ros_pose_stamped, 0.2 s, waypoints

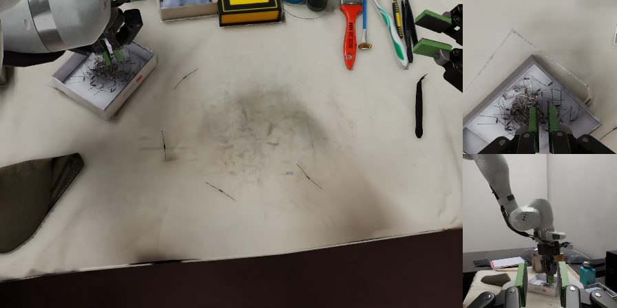R 410 -260 247, 16 95 28, 99 -17 1, 35. L 511 170 38, 9 -9 -99, 24 -96 11, 12. Camera -10 -3 841, 39 -2 -92, 0 -100 2
right_pose: {position: {x: 0.4103, y: -0.2600, z: 0.2469}, orientation: {x: -0.457, y: -0.389, z: -0.613, w: 0.515}}
right_gripper: {position: 0.0353}
left_pose: {position: {x: 0.5113, y: 0.1704, z: 0.0381}, orientation: {x: 0.990, y: 0.123, z: 0.039, w: 0.049}}
left_gripper: {position: 0.0123}

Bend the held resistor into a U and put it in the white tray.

right_pose: {position: {x: 0.4103, y: -0.2601, z: 0.2466}, orientation: {x: -0.457, y: -0.390, z: -0.612, w: 0.514}}
right_gripper: {position: 0.0352}
left_pose: {position: {x: 0.5102, y: 0.1703, z: 0.0404}, orientation: {x: 0.990, y: 0.123, z: 0.039, w: 0.049}}
left_gripper: {position: 0.0168}
